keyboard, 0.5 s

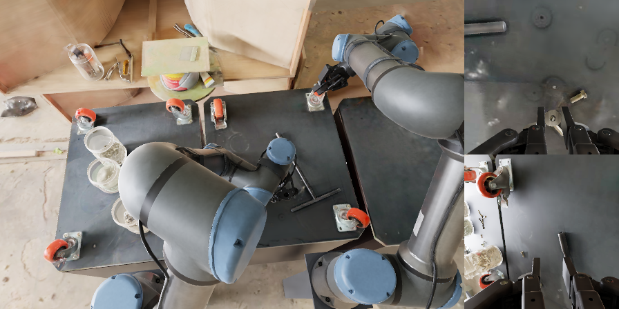R 291 874 667, -68 70 -22, 71 70 6, 24. L 117 1022 351, 0 100 0, -94 0 -33, 18. Camera 1074, -2 90 43, 100 2 0

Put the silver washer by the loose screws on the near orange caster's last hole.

L> a19 r19 s13 i1 e5 x18
